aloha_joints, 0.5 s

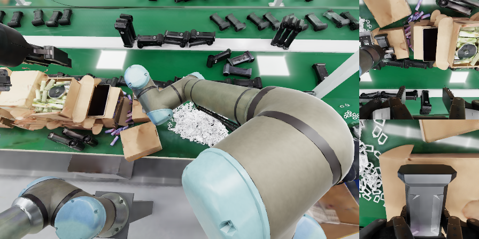R joints 127 -59 98 -147 -99 28, 499 189 73, 32 7 -94, -15 99 2, 51. L joints 71 -127 112 -104 -81 -15, 377 364 442, 51 1 -86, 0 100 1, 60. Camera 69 7 766, 43 6 -90, 6 -100 -3
[1.240, -2.222, 1.947, -1.821, -1.410, -0.264, 0.68, 2.217, -1.031, 1.711, -2.564, -1.726, 0.488, 0.58]

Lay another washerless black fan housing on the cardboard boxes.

[1.240, -2.222, 1.947, -1.821, -1.410, -0.264, 0.69, 2.220, -1.057, 1.710, -2.535, -1.727, 0.491, 0.75]
